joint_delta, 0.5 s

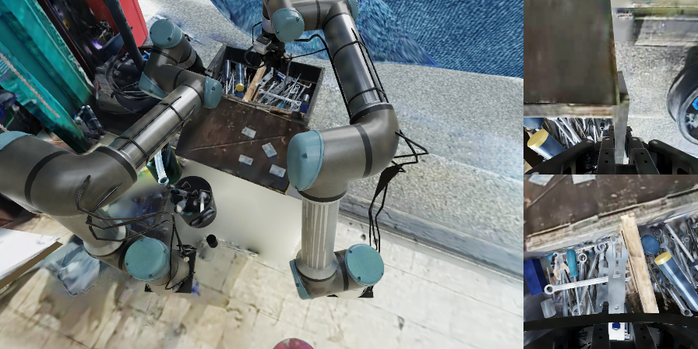R joints 103 -65 58 -83 -90 45, 625 -37 344, 0 0 -100, 54 84 0, 23. L joints 68 -85 100 -130 -89 -3, 624 210 300, 41 -13 -90, 32 95 1, 15. Camera -175 -9 1088, 47 0 -88, 2 -100 1

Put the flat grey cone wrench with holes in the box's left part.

R571612341495456809477 L514459489551491507534
